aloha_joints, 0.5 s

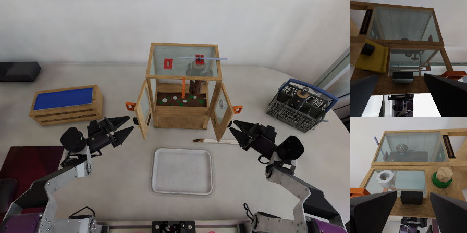R joints -16 84 24 62 -66 93, 338 -229 234, 67 74 -1, -1 0 -100, 53. L joints 5 88 29 58 61 -91, 351 165 233, 57 -82 0, 1 0 100, 76. Camera 5 1 848, 52 -1 -85, -1 -100 1
[0.083, 1.542, 0.508, 1.019, 1.064, -1.589, 0.88, -0.282, 1.469, 0.424, 1.076, -1.146, 1.615, 0.61]

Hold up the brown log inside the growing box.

[0.004, 1.191, 0.336, 0.825, 0.900, -1.331, 0.89, -0.301, 1.436, 0.514, 0.963, -1.127, 1.619, 0.63]
